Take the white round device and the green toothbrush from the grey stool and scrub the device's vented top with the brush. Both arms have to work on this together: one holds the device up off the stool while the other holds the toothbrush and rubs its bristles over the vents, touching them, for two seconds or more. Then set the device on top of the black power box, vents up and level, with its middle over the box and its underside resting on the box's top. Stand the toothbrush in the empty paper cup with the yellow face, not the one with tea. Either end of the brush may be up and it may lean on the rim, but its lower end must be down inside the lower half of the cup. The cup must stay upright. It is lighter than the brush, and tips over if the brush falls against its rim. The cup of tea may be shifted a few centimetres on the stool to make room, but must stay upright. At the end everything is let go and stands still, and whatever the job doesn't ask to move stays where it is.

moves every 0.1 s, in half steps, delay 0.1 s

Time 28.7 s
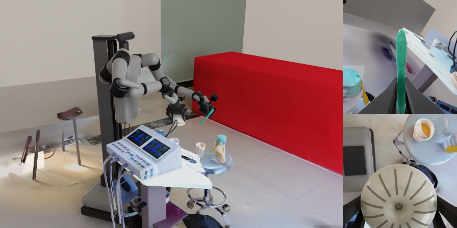C520 R510666686517594529593494464072e433596628 L557668709497505400409459500010e484640802

R432458422506502506490e404394492 L433472449474520475491
R425470421505512507490e401394508 L431476448474520475491
R421490420502528506490 L431474450474520475491
R422500424501538502490 L431472450474520475491
R425518438503534501490 L437472454475518477491
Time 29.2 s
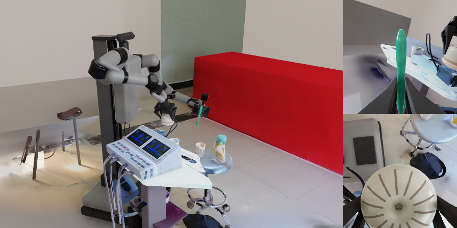C520 R493660666519594530587498451072e412575627 L542660697480485403404484522010e479647797

R434524447503528503490 L442476457478516480491
R452524466503518503490 L454484467484514485491
R468520482503510501490 L463490475488510489491
R485512493 L481496488494506494491
R491508499 L488502496
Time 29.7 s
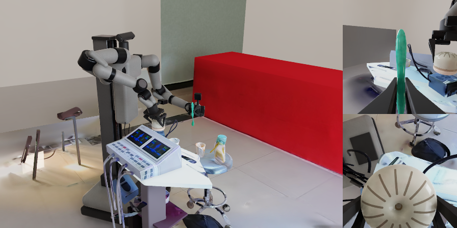C520 R483664658522593528580499440072e402567632 L532655690469475408405500532010e478651791

R496504501 L494506500
R496504501 L494504500
R496504501 L494504500
R498504501 L494504500
R498504501 L494504500
R496504501 L494504500
R497504503 L496504499
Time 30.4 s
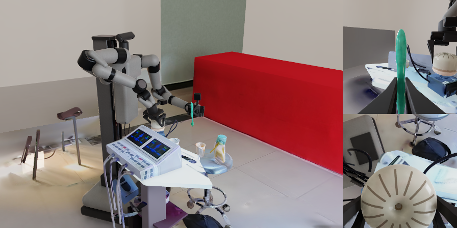C520 R483664658522593528580499440072e401567632 L532655690468475408406500533010e478652791

R497502503 L497502499
R496504501
R498504501
R496504501
R497512503
R497520503
R494520502
R497516503503500503490
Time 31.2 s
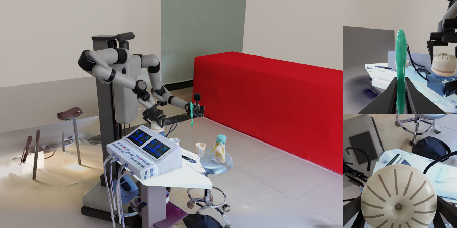C520 R482666658522593528580499439072e402568631 L532655690468475409406500533010e478652791

R499514503
R498514505
R498510505501500502520
R497506503500502500520
R498504501500502500517
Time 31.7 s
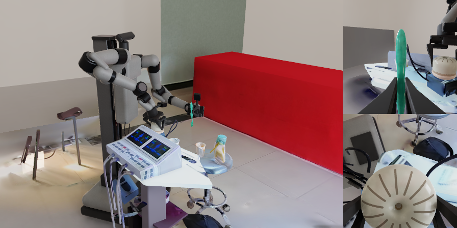C520 R483667658523593528580499440088e403569631 L532655690468475409406500533010e478652791

R494506502
R495506504
R494506502
R494506502
R495504504
R495504504
R492506503
R494506502
R495506504
R493506505
R492506503
R495506504
R495506504
R494504502
R494504502
R495506504
R495506504
R491480499 L497502491
R492454494 L492502484
R498422501504496501500 L488500472
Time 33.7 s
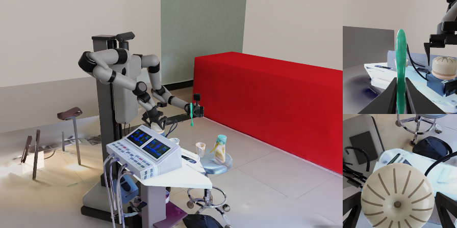C520 R482662657521594528580500440089e401567632 L530656688467476409406500534010e477652789

R509402507508492497500 L490500467
R534402518513486493489 L488500460
R556412520516480492489 L486500456
R581430526520474491475 L489498457
R594444526520472491481 L490498459
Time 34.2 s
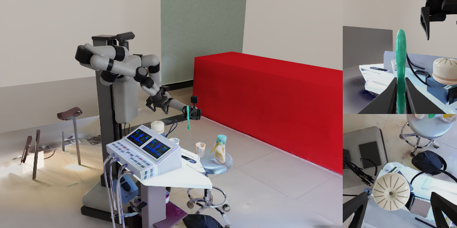C520 R492641660522589540587500452068e401563634 L525657679466475409406500535010e477654785

R596458532520474491477 L494498464
R594466532521478493487e582532479 L492500467
R584484527516486497490e582530486 L496500472
R581488526508490497500 L498498475
R564492526503492497500 L500498481
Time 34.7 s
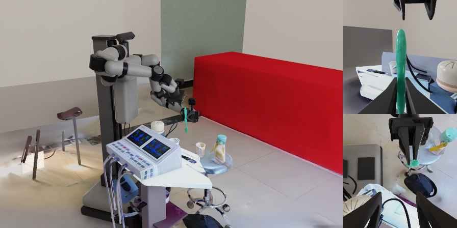C520 R516633665521582553594498466041e417570628 L522657671466475409406500535010e477655781

R541514513 L501498485
R517512505 L503498490
R504508501 L507498495
R499504503 L508498497
R498504501 L506500498
